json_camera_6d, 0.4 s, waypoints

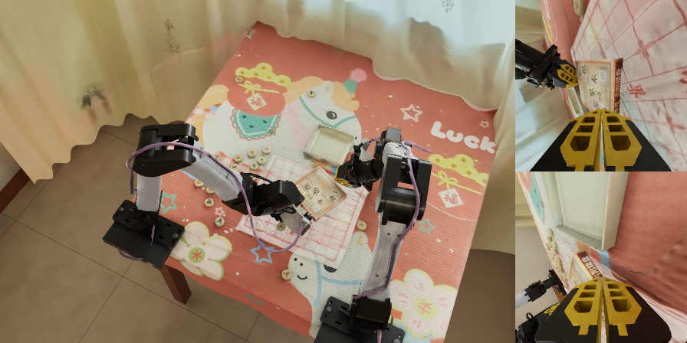R 236 20 1396, -67 21 71, 68 54 49, 0. L 115 79 1321, 63 -1 77, -53 72 45, 0. Camera 1223, 0 -52 -85
{"right": {"position": [0.236, 0.020, 1.396], "rotation": [0.286, -0.814, 0.506, 0.682, 0.544, 0.489], "gripper": 0.000}, "left": {"position": [0.115, 0.079, 1.321], "rotation": [0.563, 0.695, -0.447, -0.532, 0.718, 0.448], "gripper": 0.000}}

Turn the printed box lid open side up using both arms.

{"right": {"position": [0.236, 0.020, 1.396], "rotation": [0.286, -0.814, 0.506, 0.682, 0.544, 0.489], "gripper": 0.000}, "left": {"position": [0.109, 0.097, 1.343], "rotation": [0.575, 0.701, -0.422, -0.578, 0.713, 0.397], "gripper": 0.000}}
